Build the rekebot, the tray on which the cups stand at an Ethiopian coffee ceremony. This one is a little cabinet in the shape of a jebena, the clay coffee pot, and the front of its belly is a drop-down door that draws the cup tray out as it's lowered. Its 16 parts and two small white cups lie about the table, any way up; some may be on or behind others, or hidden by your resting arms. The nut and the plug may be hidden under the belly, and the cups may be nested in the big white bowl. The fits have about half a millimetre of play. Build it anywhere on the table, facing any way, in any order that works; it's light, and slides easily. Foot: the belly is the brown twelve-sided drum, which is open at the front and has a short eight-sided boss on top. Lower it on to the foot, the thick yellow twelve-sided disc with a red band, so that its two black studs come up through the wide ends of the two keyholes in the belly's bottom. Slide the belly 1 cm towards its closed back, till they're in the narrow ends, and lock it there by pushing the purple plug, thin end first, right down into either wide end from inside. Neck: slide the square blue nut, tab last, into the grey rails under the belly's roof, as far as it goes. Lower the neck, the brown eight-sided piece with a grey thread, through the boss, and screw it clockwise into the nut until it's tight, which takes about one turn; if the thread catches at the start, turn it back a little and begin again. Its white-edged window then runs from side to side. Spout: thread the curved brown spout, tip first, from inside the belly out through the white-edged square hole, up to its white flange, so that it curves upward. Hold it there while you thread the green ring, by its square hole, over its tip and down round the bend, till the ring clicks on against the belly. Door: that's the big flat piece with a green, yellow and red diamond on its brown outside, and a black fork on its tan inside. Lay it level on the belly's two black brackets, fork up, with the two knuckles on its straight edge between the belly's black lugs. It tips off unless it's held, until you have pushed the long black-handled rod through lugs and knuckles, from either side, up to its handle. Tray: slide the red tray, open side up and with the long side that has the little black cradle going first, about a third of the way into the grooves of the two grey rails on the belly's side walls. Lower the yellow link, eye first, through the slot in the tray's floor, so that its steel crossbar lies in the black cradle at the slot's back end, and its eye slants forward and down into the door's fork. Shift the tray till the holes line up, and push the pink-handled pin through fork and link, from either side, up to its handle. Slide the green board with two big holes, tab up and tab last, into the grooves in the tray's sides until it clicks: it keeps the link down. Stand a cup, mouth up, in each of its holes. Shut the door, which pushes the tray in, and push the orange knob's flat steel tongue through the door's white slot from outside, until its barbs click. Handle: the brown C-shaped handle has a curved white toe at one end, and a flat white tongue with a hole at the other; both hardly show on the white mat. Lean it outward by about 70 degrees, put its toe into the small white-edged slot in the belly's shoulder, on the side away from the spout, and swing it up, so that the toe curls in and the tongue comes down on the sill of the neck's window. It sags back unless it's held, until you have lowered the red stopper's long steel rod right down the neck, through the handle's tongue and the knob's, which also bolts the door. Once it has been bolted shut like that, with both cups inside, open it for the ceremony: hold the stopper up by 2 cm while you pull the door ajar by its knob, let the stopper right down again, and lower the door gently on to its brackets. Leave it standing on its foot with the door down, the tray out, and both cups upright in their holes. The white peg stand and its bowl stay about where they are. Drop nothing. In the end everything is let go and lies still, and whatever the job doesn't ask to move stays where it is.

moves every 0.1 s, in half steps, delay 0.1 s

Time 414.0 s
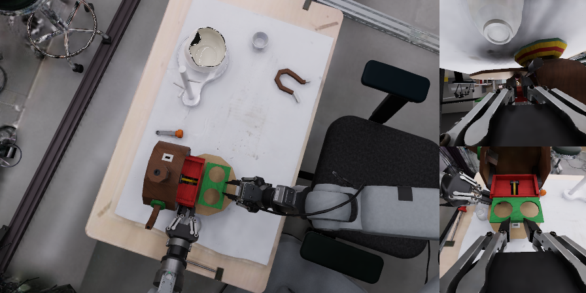C582 R504731253431570516522500597029e643647237 L480744245520547586403497524009e425643130

R490500499501500502490
R495500499
hold
hold
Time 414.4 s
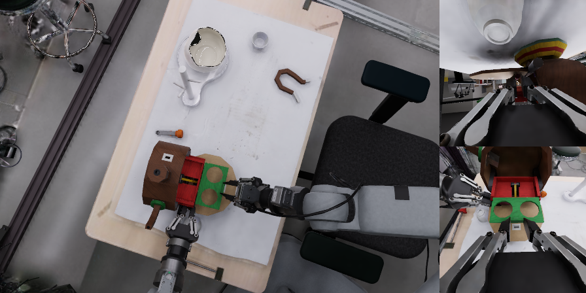C582 R502731252430570516522500597029e641647238 L480744245520547586403497524009e425643130

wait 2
R496500500
R494500501
R494502501
R495502503
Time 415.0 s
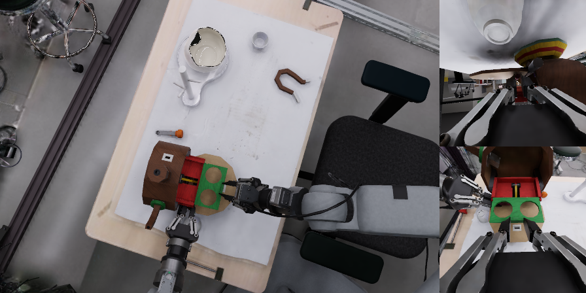C582 R501731252430570516522500597029e641647239 L480744245520547586403497524009e425643130

R495502503
R495502503
R497502502
R497500502
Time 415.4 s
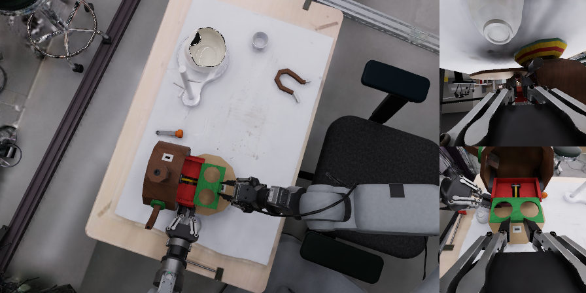C582 R500731252430570516522500597029e639647241 L480744245520547586403497524009e425643130

R494500501
R492500502
R496500500
hold
